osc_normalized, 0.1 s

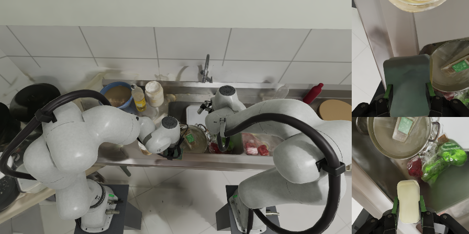R 356 -240 128, 0 -1 -100, 83 -55 0, 35. L 245 6 52, 0 0 -100, 98 -18 0, 56. Camera -183 -40 1129, 53 2 -85, 1 -100 -2

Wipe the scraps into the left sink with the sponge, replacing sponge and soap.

[0.000, 0.000, 0.000, 0.000, 0.000, 0.000, 1.00, -0.010, -0.001, -0.024, 0.006, 0.002, 0.014, 0.65]
